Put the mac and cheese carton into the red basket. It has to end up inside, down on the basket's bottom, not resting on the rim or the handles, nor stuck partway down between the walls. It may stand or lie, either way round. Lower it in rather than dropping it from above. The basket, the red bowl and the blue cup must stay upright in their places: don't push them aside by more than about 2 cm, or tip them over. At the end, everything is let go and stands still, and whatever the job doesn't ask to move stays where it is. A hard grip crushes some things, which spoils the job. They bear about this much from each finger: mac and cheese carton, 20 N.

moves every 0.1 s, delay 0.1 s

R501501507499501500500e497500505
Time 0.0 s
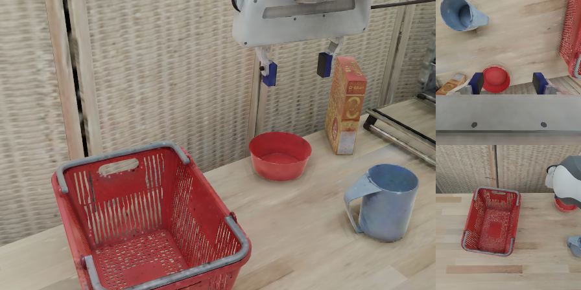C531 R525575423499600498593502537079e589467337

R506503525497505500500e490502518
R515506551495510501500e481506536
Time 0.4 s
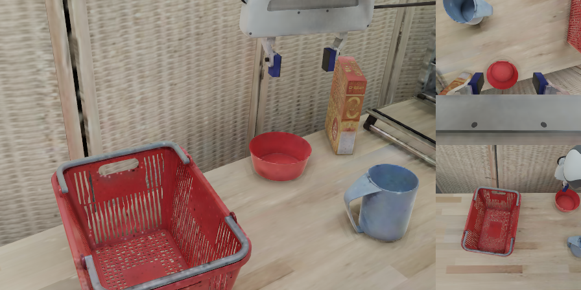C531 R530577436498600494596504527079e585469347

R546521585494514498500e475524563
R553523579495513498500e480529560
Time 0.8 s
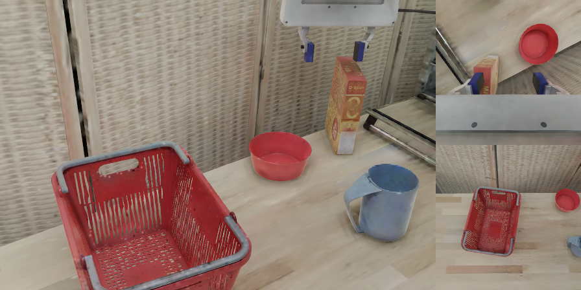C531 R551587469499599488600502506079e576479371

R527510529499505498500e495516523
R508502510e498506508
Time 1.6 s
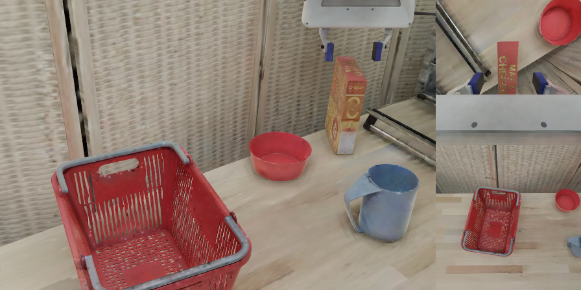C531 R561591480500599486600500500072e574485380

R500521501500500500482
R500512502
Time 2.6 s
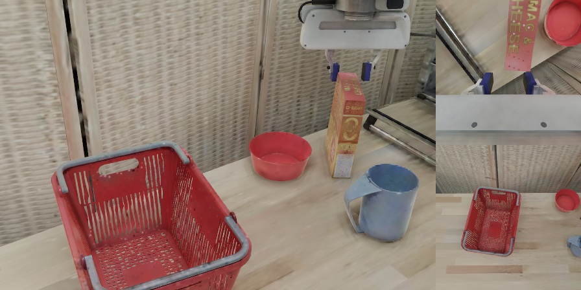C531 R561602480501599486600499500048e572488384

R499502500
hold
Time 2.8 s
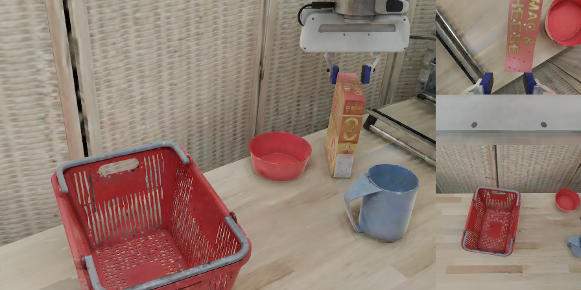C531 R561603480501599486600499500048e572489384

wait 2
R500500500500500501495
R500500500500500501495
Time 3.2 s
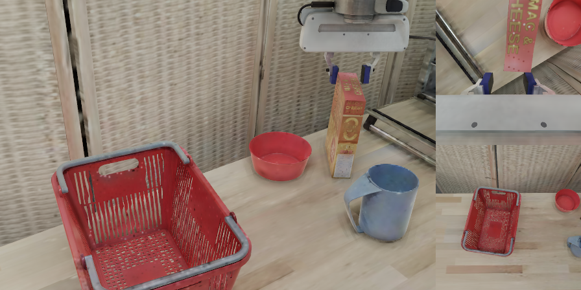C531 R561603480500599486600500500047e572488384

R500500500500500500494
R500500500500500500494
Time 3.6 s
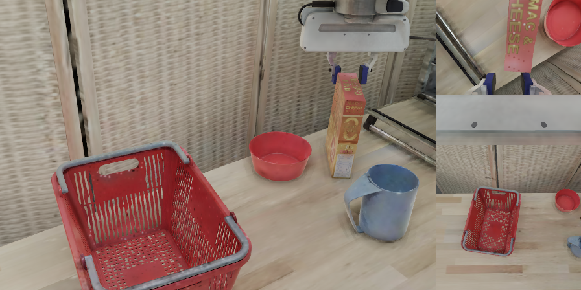C531 R561603480500599486600500500039e572488384

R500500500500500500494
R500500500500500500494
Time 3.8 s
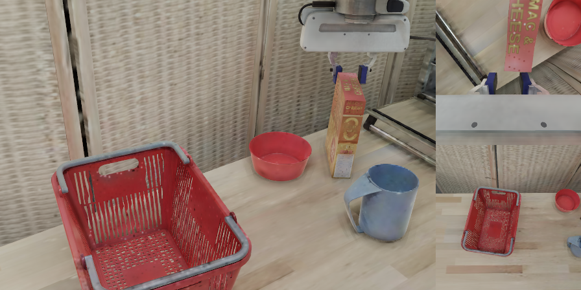C531 R561603480500599486600501500035e572488384

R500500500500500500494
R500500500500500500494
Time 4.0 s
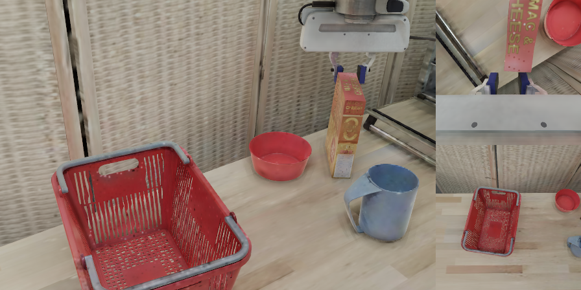C531 R561603480500599486600501500030e572488384

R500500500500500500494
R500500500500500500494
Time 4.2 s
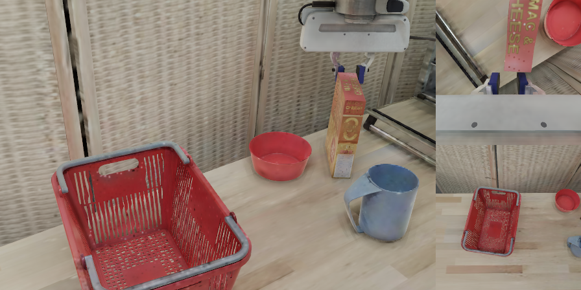C531 R561603480500599486600501500026e572488384

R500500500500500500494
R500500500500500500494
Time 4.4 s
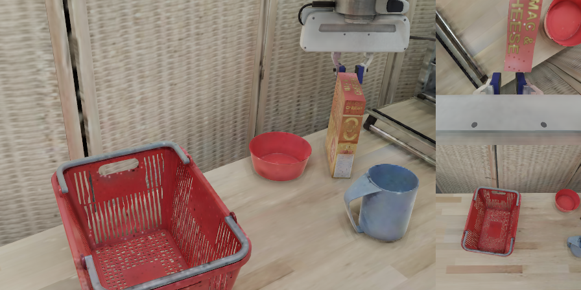C531 R561603480500599486600501500022e572488384

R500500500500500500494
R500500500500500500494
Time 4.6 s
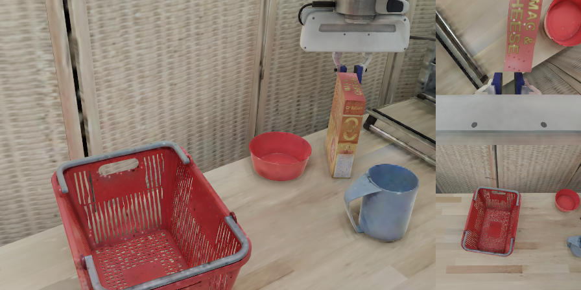C531 R561603480500599486600501500017e572488384

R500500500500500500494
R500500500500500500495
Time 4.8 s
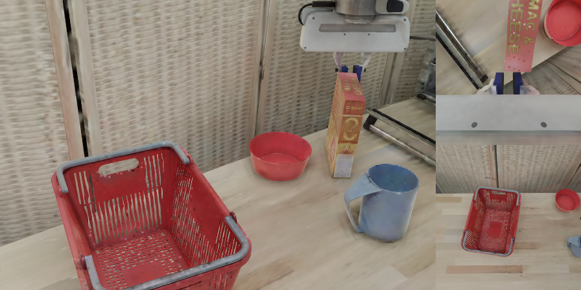C531 R561603480500599486600501500013e572488384

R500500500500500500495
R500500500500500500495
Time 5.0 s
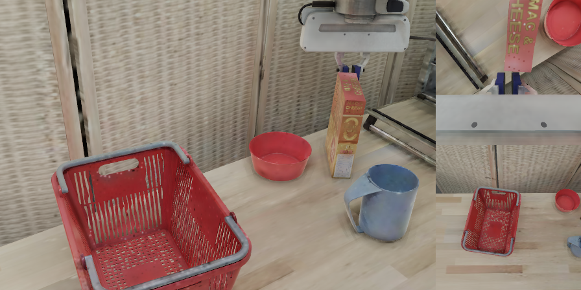C531 R561603480500599486600501500008e572488384

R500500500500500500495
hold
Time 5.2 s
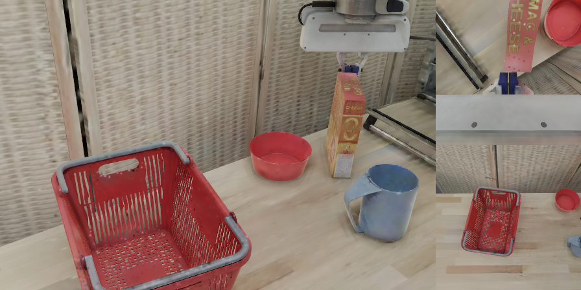C531 R561603480500599486600501500001e572488384

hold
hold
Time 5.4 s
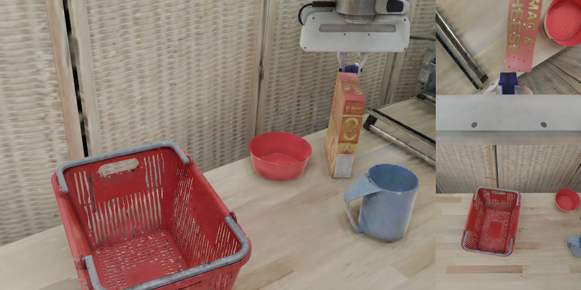C531 R561603480500599486600501500000e572488384

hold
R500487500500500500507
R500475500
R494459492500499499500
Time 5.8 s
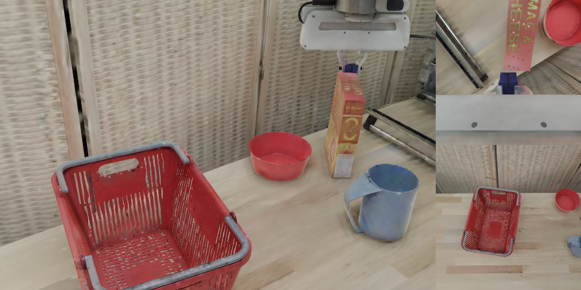C531 R561600480499599486600501500000e573487383

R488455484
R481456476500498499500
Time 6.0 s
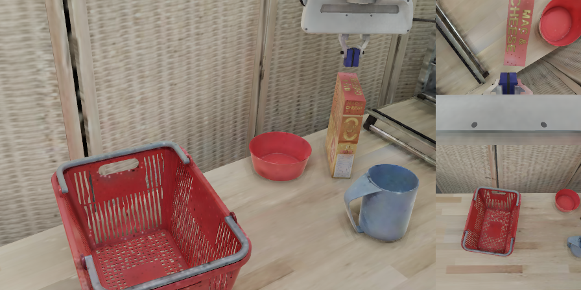C531 R559591479499599486600501501000e574484379

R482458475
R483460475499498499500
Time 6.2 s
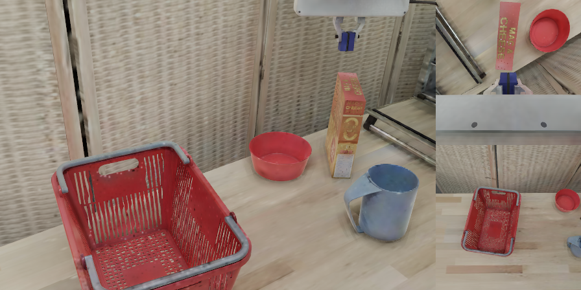C531 R555582474499599487600501503000e576479373

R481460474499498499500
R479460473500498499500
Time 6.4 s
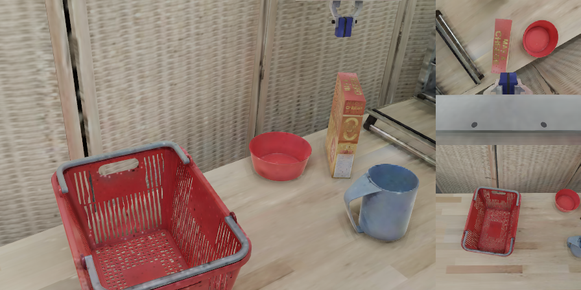C531 R551573469500599486600501504000e578476367

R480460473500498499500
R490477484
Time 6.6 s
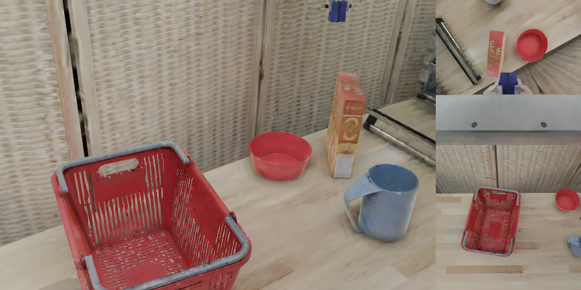C531 R546565463500599486600501506000e580473361

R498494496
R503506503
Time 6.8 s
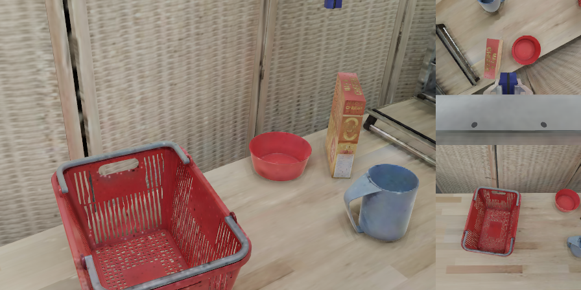C531 R544560460500599486600501507000e581472358

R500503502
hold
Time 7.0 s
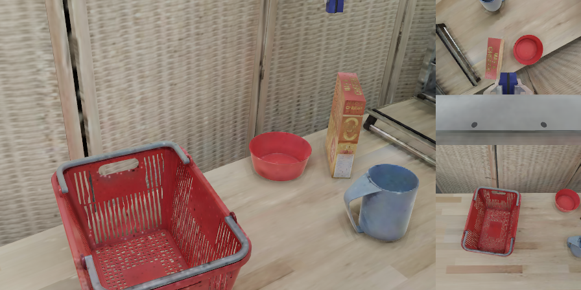C531 R545562461501599486600500506000e581472359

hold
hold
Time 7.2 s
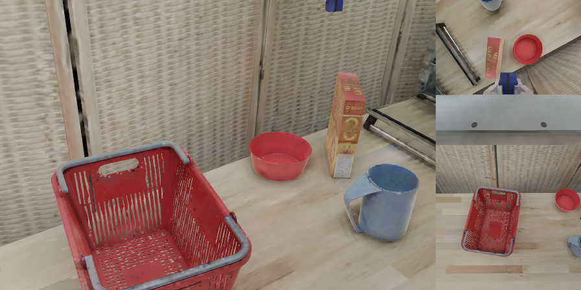C531 R545561461501599486600500507000e581472359

hold
R508513500499502500540
R515526500499504500540
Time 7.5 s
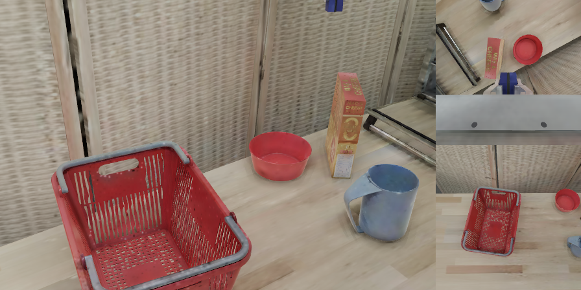C531 R545562461501599486600500506007e581472359

R516529501499504500539
R513528502499503501519
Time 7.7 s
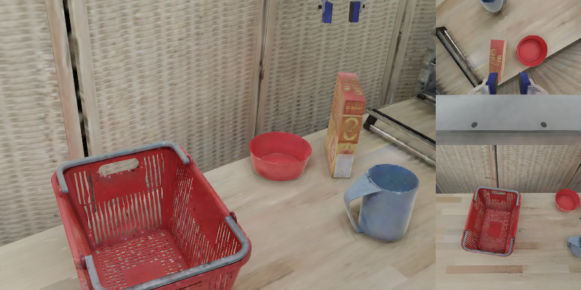C531 R549568461501599484600500503039e581473360

R513526501499504501507
R514526502499504500500
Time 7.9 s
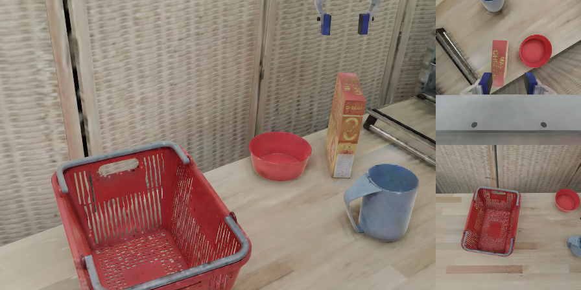C531 R551573461500599483600500500052e580473362

R511529501499503500500
R506530501499504501500
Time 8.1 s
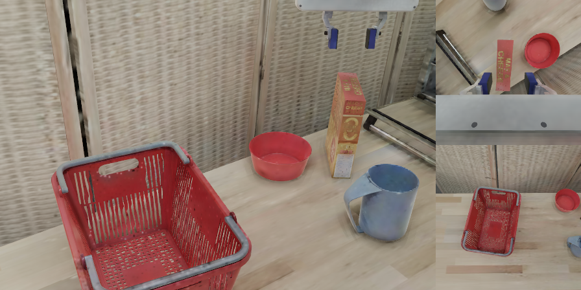C531 R554578461500598482600500497052e580474364

R507530501499504501500
R505529501
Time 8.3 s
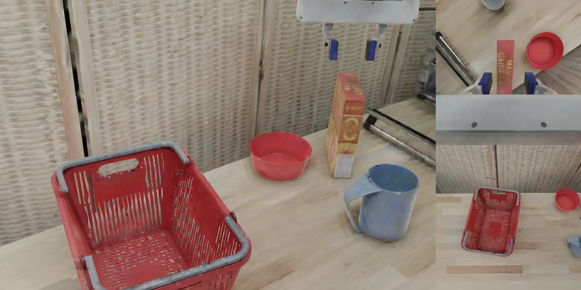C531 R556585461499598481600500494052e578475366

R500523501
R499523501
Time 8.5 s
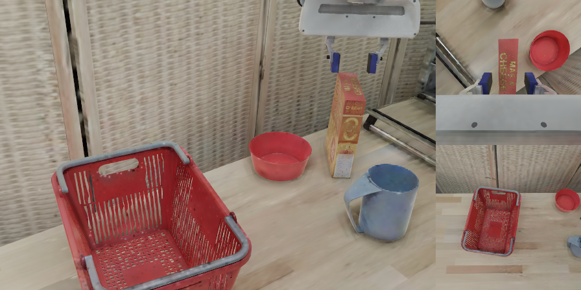C531 R556590461498598481600500493052e577477368

R500520501
R500510501
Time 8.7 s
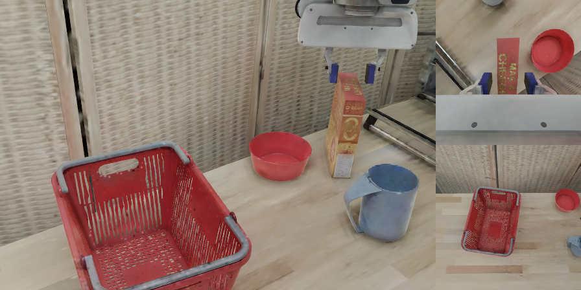C531 R556595461499598481600500493052e576478370

R500508501
R500509501
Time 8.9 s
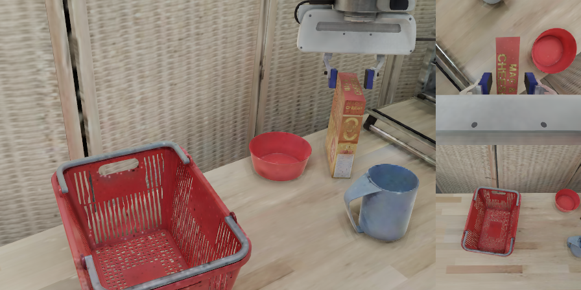C531 R556596461498598481600500493052e575479371

R500511501
R500510501
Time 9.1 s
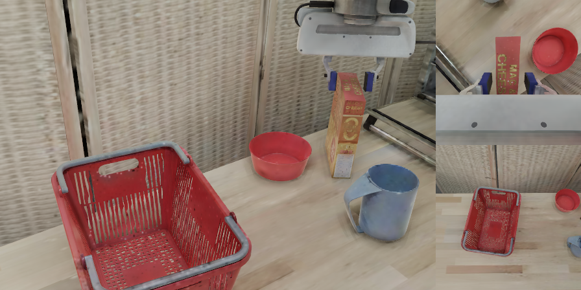C531 R556598461498598481600500493052e575479372

R500507501
R500508500
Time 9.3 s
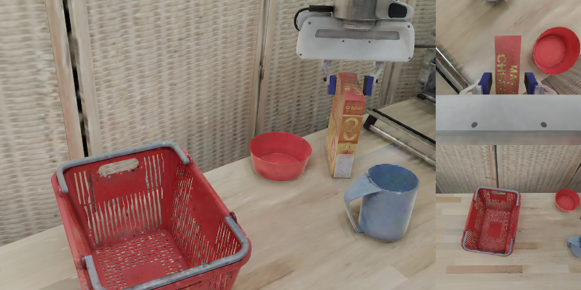C531 R556600461498598481600500493052e575480373

R500509500
R500506501
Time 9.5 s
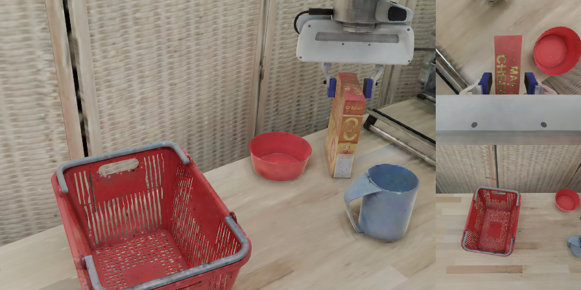C531 R556601461498598481600500493052e574480373

R500503501
hold
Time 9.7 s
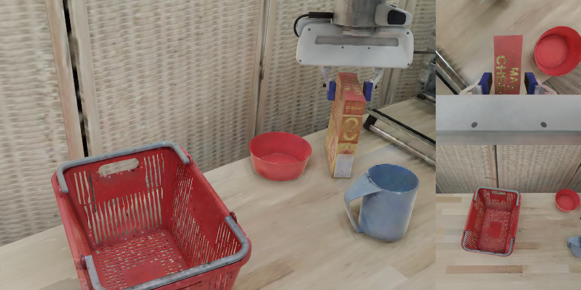C531 R556602461498598481600500493052e574481374

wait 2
R500500501500500500495
R500500501500500500495
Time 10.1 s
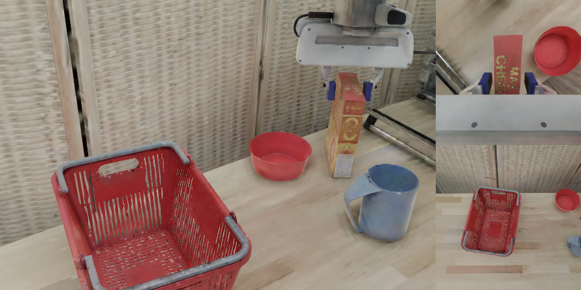C531 R556602461498598481600500493051e574481374

R499500501500500500494
R500500500500500500494
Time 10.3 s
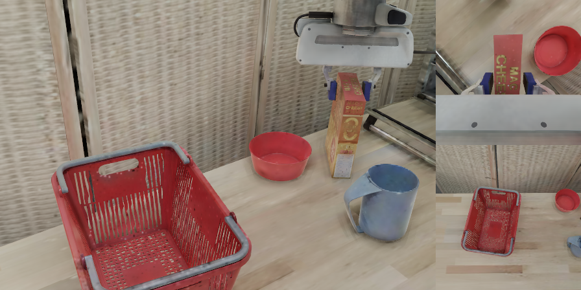C531 R556602461498598481600500493047e574481374

R500500500500500500494
R500500500500501500494
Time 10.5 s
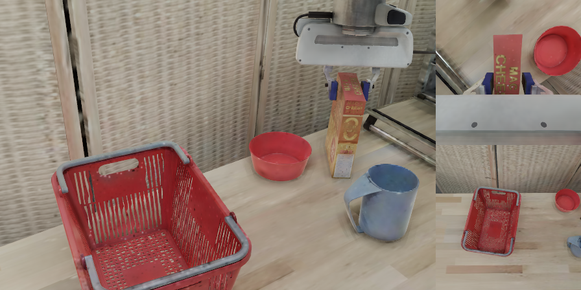C531 R556602461498598481600500493043e574481374

R500500500500500500494
R500500500500500500494
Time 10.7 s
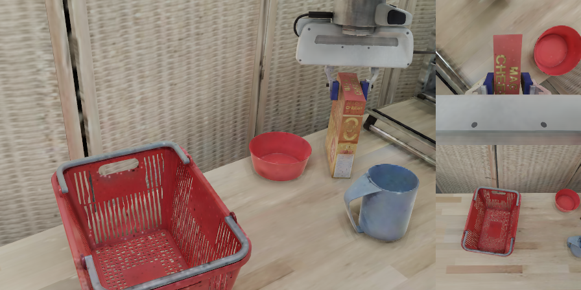C531 R556602461498598481600500493038e574481374

R500500500500500500494
R500500500500500500494
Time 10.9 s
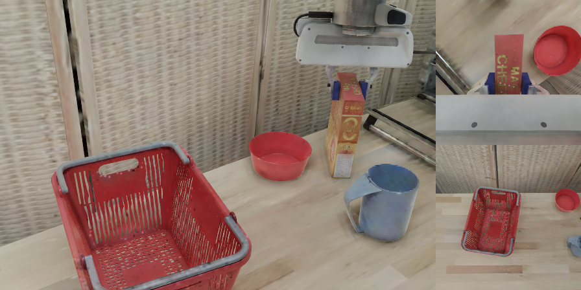C531 R556602461498598481600501493034e574481374

R500500500500500500494
R500500500500500500494
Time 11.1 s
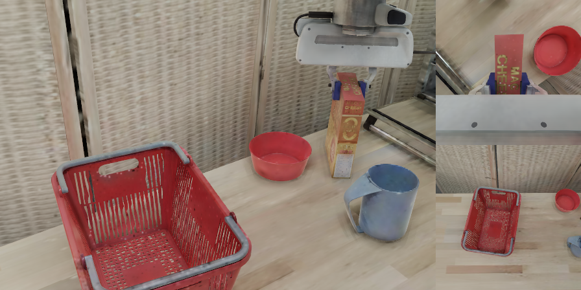C531 R556602461498598481600501493031e574481374

R500500500500500500494
R500500500500500500494
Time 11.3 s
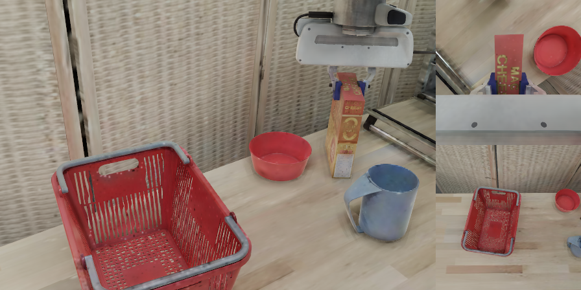C531 R556602461498598481600501493028e574481374

R500500500500500500495
R500501500500500500495
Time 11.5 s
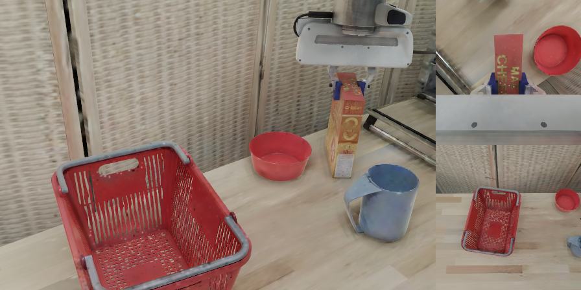C531 R556602461498598481600501493028e574481374

R500488500500500500507
R500476500
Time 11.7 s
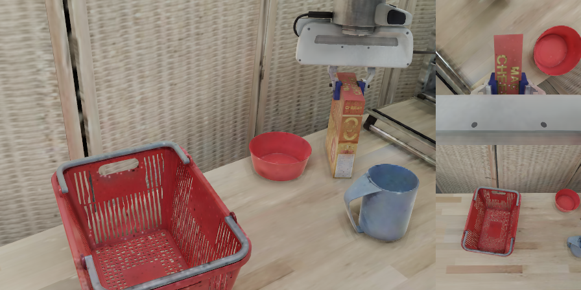C531 R556602461498598481600501493028e574480373

R494459493
R488453485499498499500
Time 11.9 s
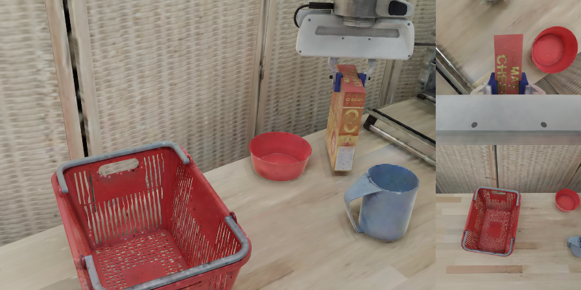C531 R556596461498598481600501493028e576478371

R480454478500497499500
R479457477500497499500
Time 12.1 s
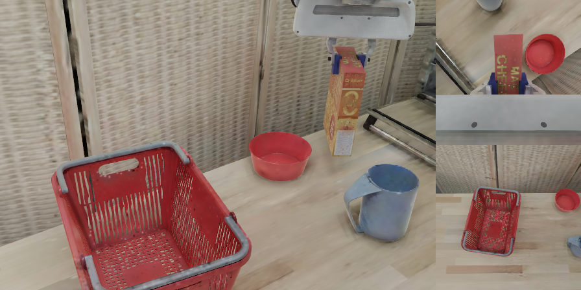C531 R552586458498598481600501495028e578475365

R479460476500497499500
R479460476500497499500
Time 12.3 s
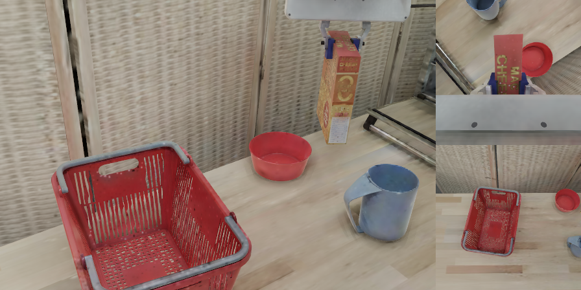C531 R548577453499598481600501497028e581472359

R477459476500497499500
R478460475500497500500
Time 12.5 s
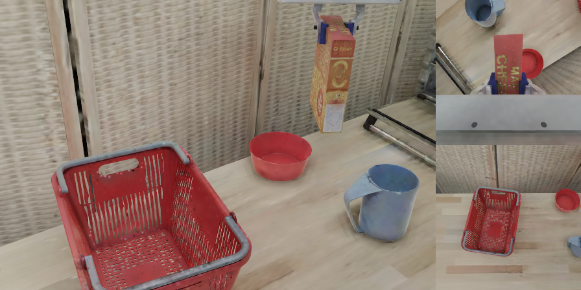C531 R543569448499598481600501500028e583470354

R487476485
R497493495
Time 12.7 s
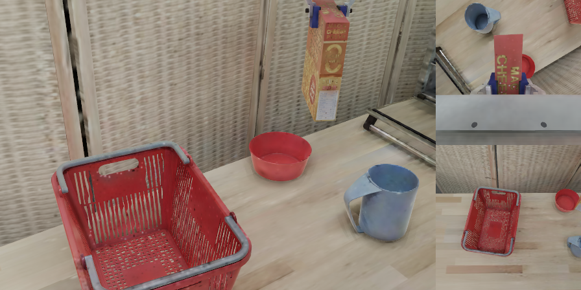C531 R538561444499598481600501502028e585469350

R503505502
R501503502
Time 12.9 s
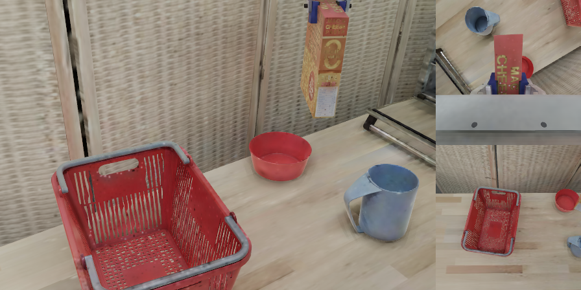C531 R538561443500598481600501502028e586469349

hold
hold
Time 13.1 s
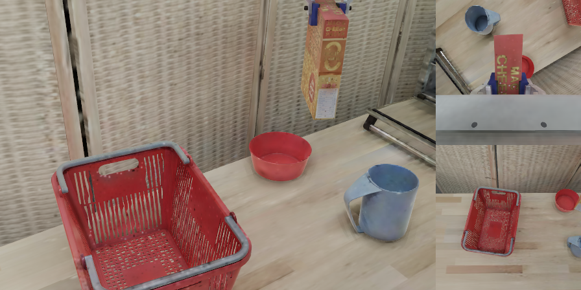C531 R538561443500598481600501502028e585469349

hold
R491499495500499499500e498500500
R465499483500496499500e494500498
R432499463500493499500e488500496
